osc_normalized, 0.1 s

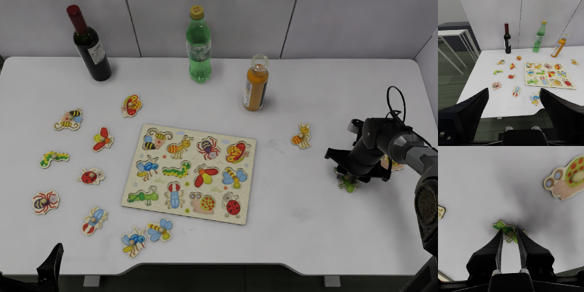R 336 -320 16, 0 0 -100, -41 -91 0, 27. L 109 307 238, 84 -2 -54, -3 -100 -2, 99. Camera 9 -3 847, 44 0 -90, 1 -100 1

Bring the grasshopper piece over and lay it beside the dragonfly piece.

[0.001, 0.002, 0.001, 0.000, 0.000, 0.000, 0.47, 0.000, 0.000, 0.000, 0.000, 0.000, 0.000, -1.00]
